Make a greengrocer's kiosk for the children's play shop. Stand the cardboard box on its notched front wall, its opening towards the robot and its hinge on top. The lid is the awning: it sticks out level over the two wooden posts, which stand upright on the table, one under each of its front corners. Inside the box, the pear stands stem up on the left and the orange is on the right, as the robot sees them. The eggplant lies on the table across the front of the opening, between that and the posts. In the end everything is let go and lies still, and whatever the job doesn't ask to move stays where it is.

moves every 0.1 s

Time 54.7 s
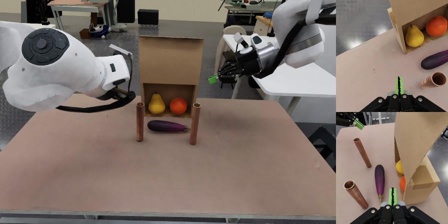C538 R543585409415551510512501599000e609510291 L462592385513574566592516464000e394509253

R499492520500506500500 L489498518491508504500
R499494516500498500500 L493499519491509503500
R501493519500493499500 L493499522489513504500
R501493517500495499500 L491499521491508502500
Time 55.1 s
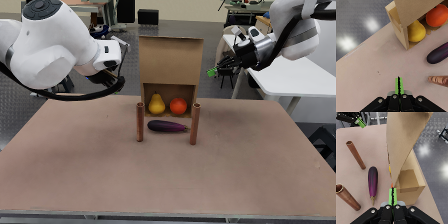C538 R543582417415552508509500600000e611512298 L457591395517583552585515449000e389509264

R499493516499491500500 L498498522492509501500
R496489516500485499500 L502501523490513501500
R498489518499489500500 L497499524491509500500
R497490519499491500500 L502498523493510499500
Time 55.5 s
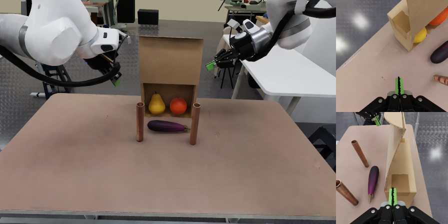C538 R542580423415552494493501600000e613519311 L457591404522589540576510436000e393508275

R492484515501489499500 L508502523491514497500
R491481518500490499500 L505500535490516494500
R495489515499494500500 L511498533492517493500
R497495505 L515499525494517490500
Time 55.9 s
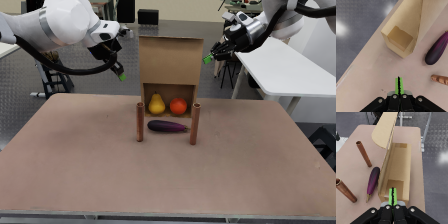C538 R540575429417553484482500598000e613527321 L460591415537590523560495420000e408509287

R498495501 L510500524496516489500
R500498499 L511498519499516488500
L509498516500516487500
L509497513502515486500
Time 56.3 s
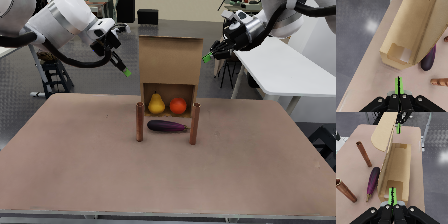C538 R539574429417553484481501598000e613527321 L464590423557582510538486408000e426515298

R500498500 L508498512503514486500
L510499510505513487500
L509498510506513487500
L507497509507512488500
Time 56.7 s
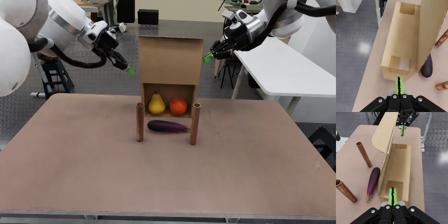C538 R539574429417553484481500598000e613527321 L468590427572569504516488402000e428520307

L506498508506510489500
L506498506505507491500
L506499506505507492500
L506498505506507493500
